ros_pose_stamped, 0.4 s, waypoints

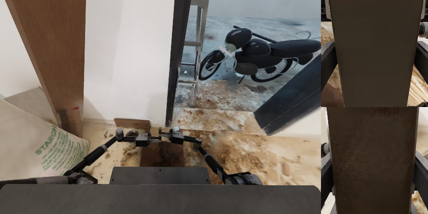R 509 -1 258, 13 98 12, 71 -1 -71, 46. L 478 8 227, 0 -100 -1, -71 -1 71, 50. Base. Camera 145 1 1020, 63 0 -77, 0 -100 0
right_pose: {position: {x: 0.5090, y: -0.0007, z: 0.2578}, orientation: {x: -0.629, y: -0.211, z: -0.329, w: 0.672}}
right_gripper: {position: 0.0459}
left_pose: {position: {x: 0.4781, y: 0.0078, z: 0.2274}, orientation: {x: 0.656, y: -0.272, z: 0.269, w: 0.651}}
left_gripper: {position: 0.0498}
base: {forward: 0.0000, left: 0.0000, turn_left: 0.000}

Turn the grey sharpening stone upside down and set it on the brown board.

right_pose: {position: {x: 0.5060, y: 0.0005, z: 0.2540}, orientation: {x: -0.632, y: -0.214, z: -0.326, w: 0.670}}
right_gripper: {position: 0.0003}
left_pose: {position: {x: 0.4819, y: 0.0054, z: 0.2362}, orientation: {x: 0.657, y: -0.272, z: 0.268, w: 0.650}}
left_gripper: {position: 0.0634}
